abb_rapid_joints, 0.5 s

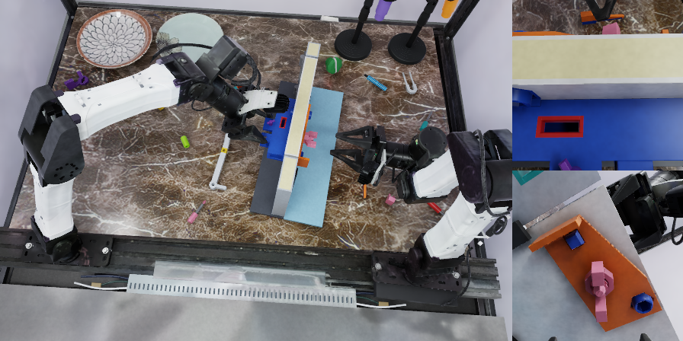R joints 12 103 16 88 -74 -62, 248 -202 144, 13 99 0, 46 -6 89, 44. L joints -48 116 99 -40 32 40, 268 -33 165, -10 -70 -71, -99 15 0, 62. Camera -156 -26 926, 39 1 -92, 6 -100 2
T_ROB_R: MoveAbsJ [11.5,103.1,16.4,88.3,-74.3,-61.5], vmax, fine, tool0;
T_ROB_R: g_MoveTo 44.2;
T_ROB_L: MoveAbsJ [-48.3,116.4,98.8,-40.1,32.2,40.2], vmax, fine, tool0;
T_ROB_L: g_MoveTo 62.0;

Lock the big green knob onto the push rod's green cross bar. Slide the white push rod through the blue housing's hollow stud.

T_ROB_R: MoveAbsJ [12.1,98.3,19.4,70.8,-60.2,-50.9], vmax, fine, tool0;
T_ROB_R: g_MoveTo 60.4;
T_ROB_L: MoveAbsJ [-46.2,114.0,99.3,-45.4,33.9,43.1], vmax, fine, tool0;
T_ROB_L: g_MoveTo 79.9;
